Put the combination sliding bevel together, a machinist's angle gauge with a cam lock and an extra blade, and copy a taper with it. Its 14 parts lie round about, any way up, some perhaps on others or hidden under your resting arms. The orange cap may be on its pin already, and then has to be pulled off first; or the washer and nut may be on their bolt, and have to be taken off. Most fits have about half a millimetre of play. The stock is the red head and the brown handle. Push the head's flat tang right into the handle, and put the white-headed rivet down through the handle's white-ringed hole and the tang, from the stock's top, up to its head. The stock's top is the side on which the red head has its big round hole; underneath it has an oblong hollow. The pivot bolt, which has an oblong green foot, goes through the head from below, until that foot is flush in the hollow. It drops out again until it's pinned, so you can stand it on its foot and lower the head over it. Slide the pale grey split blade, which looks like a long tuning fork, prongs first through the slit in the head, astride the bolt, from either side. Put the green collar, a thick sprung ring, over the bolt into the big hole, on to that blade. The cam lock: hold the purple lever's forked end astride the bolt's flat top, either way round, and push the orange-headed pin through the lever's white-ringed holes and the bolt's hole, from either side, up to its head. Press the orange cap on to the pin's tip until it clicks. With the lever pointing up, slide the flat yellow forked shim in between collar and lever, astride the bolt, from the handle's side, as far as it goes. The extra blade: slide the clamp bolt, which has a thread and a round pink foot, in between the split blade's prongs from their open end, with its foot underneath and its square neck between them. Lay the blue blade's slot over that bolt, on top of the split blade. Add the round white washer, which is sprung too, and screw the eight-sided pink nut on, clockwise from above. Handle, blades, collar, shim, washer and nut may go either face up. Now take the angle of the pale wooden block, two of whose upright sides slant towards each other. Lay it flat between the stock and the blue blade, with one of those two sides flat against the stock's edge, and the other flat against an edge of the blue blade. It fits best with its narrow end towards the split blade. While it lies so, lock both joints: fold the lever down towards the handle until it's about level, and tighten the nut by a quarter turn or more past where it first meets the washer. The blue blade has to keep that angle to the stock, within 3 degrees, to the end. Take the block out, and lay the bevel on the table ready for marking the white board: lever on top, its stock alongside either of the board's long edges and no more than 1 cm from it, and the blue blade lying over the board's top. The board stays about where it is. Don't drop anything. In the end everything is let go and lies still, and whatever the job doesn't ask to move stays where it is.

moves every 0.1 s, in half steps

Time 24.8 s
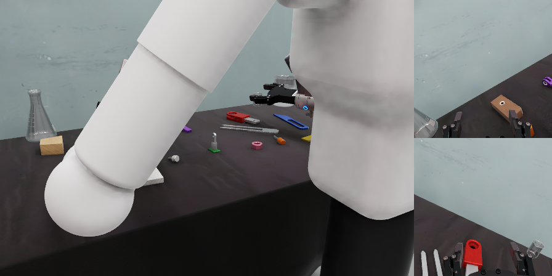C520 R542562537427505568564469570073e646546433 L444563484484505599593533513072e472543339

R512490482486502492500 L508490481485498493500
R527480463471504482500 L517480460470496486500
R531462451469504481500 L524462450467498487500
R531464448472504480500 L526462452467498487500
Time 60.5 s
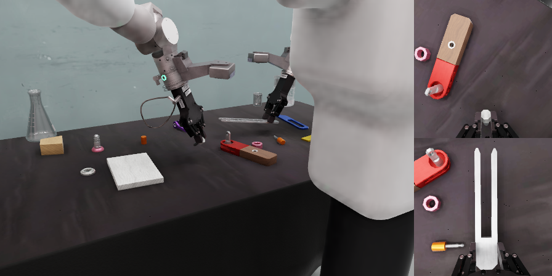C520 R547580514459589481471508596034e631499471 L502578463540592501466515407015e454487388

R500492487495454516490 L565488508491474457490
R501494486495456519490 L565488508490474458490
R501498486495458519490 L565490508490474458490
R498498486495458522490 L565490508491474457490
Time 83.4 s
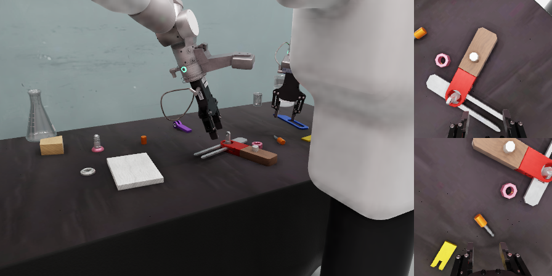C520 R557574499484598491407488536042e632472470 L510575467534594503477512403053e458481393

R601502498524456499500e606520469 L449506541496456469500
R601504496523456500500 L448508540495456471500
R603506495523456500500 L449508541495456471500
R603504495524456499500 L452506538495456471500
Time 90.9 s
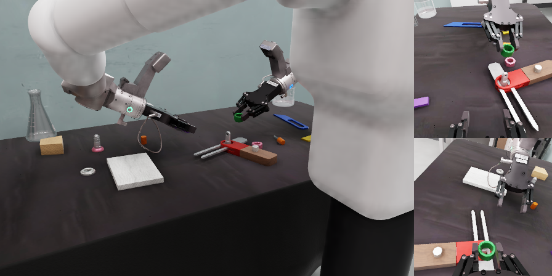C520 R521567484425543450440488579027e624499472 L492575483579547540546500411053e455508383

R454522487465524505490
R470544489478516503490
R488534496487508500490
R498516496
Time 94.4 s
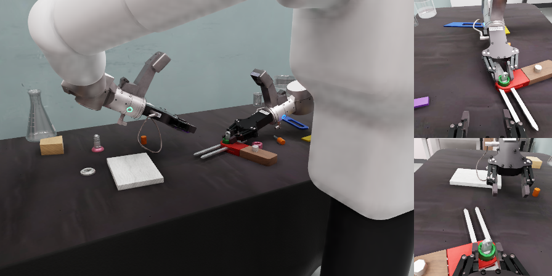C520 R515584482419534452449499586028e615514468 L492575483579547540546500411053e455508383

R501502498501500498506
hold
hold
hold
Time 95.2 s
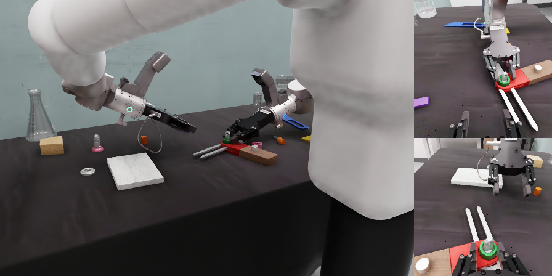C520 R516584482420535452448500586033e616513469 L492575483579547540546500411053e455508383

R523454519
R521452519
R510470513
R501486506
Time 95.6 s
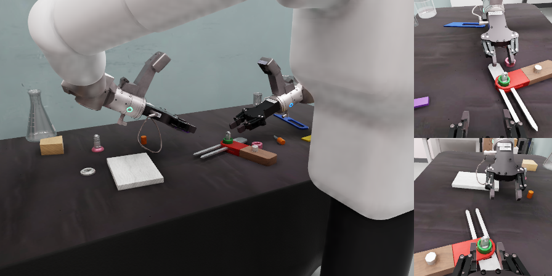C520 R520577485420535452449499586033e622508470 L492575483579547540546500411053e455508383

R497494500
R496494499
R497494500
R497494500
R498496503
R497496500
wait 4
R510500526499522494500
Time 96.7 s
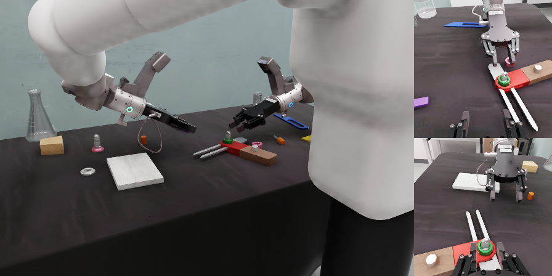C520 R520576486418535455452500587033e623507470 L492575483579547540546500411053e455508383

R521502550499542489500
R525502558497548485500
R512500558497548485500
R493498553497548485500
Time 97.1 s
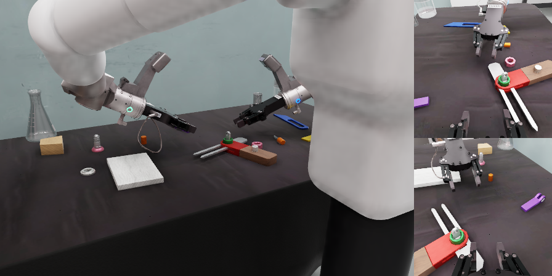C520 R522577498412543481481504598033e634501470 L492575483579547540546500411053e455508383

R483498550497548485500
R470498545497546485500
R458498543497546485500e488502503
R441496535497546488500e467512507
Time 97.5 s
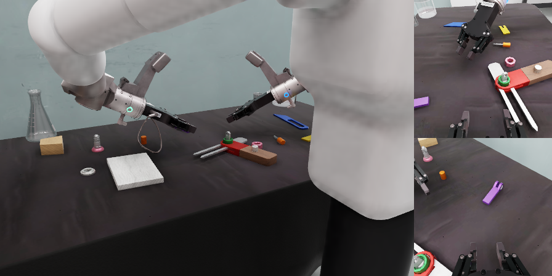C520 R516577512418555518524505597033e633498471 L492575483579547540546500411053e455508383

R433498526496546489500
R426506513497544485500
R416502510497544485500
R408502501496544486500
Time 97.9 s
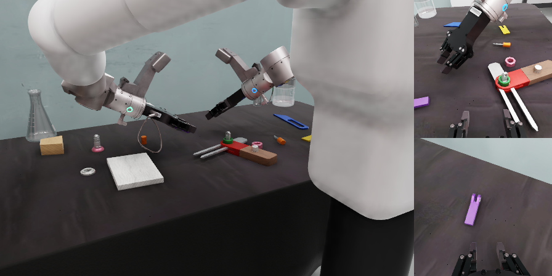C520 R503577518436563543558503581033e617501472 L492575483579547540546500411053e455508383

R404504498496546486500
R418520494496532489500
R433536495498520493500
R473532502499512494500e450532476
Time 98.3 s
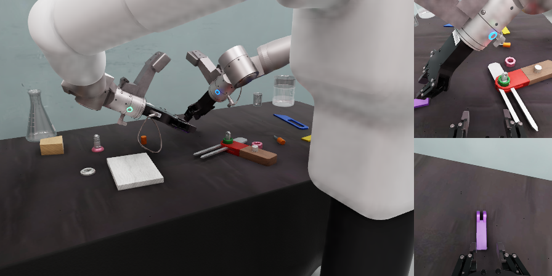C520 R489580519451568555574500567033e595506468 L492575483579547540546500411053e455508383

R491516495e487520490
R500506497
R503506500
R503504500
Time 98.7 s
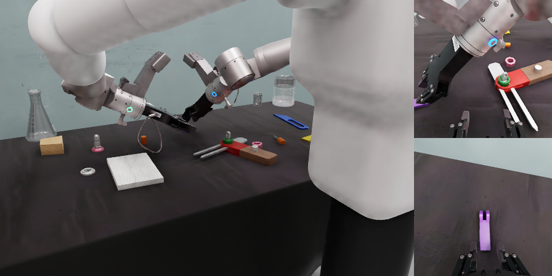C520 R488582519452568555575499566033e593509466 L492575483579547540546500411053e455508383

R503504500
hold
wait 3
R496512505
R494522508499498502500
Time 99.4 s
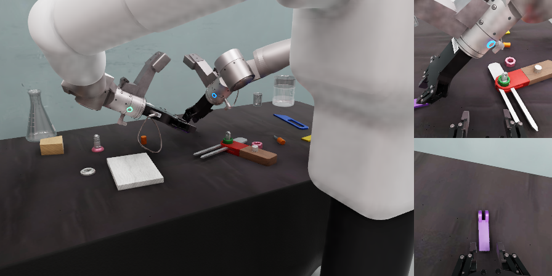C520 R488583519452569555575499566033e593509466 L492575483579547540546500411053e455508383

R495526506
R499518504
R498514503
R493512502
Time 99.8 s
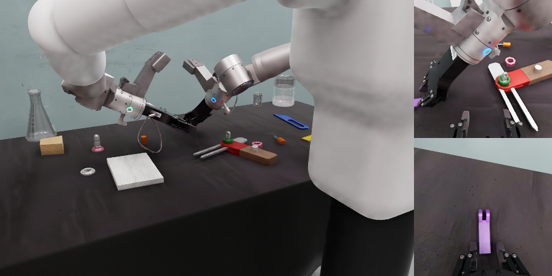C520 R487587521451569554574500567033e591511465 L492575483579547540546500411053e455508383

R496514502
R496516502
R495516503
R496510502
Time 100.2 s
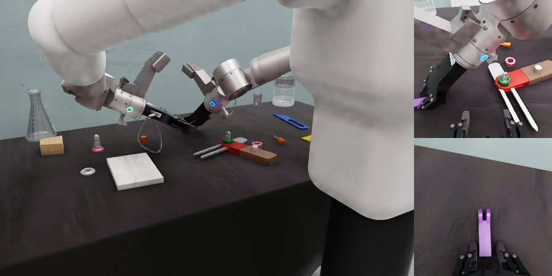C520 R486589521452569554575500567033e590512464 L492575483579547540546500411053e455508383

hold
hold
hold
hold
R501500498500500500468
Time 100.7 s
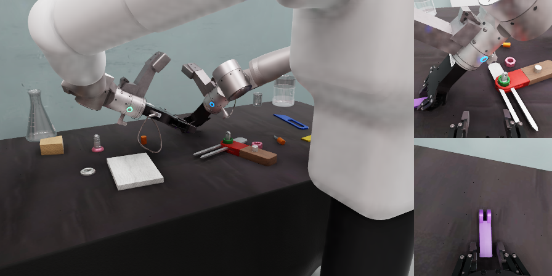C520 R486590521451569554574500567026e589512463 L492575483579547540546500411053e455508383

R501500498500500500468
R500500500500500500481
R500500500500500500483
R500500500500500500483
R500500500500500500483
R500470500
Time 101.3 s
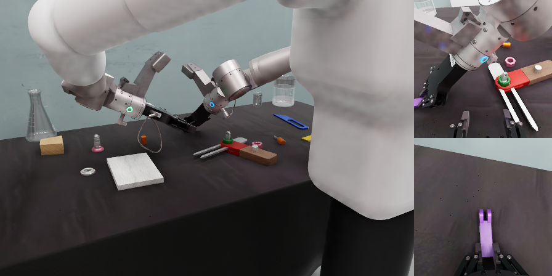C520 R486589521452569554574500567018e590512464 L492575483579547540546500411053e455508383

R500440500
R496448505
R495472506
R500496500
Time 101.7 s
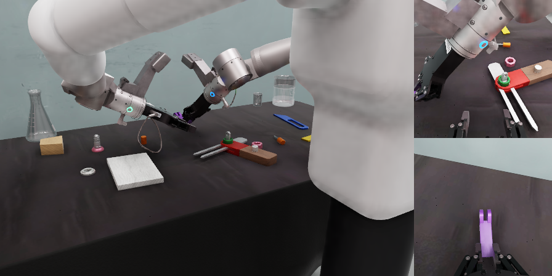C520 R486582521451568554574500567018e592509466 L492575483579547540546500411053e455508383

hold
hold
hold
R521472471483496502490 L504492501516504512467
R541446438468492505490 L506484502533506526467
